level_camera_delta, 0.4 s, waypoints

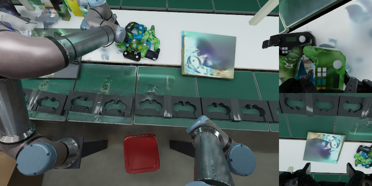R 463 331 290, 0 87 49, -100 -1 2, 88. L -117 695 642, 30 95 8, -88 24 42, 73. Camera 757, 0 94 33, 100 0 0

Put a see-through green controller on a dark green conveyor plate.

L500466500500501500459
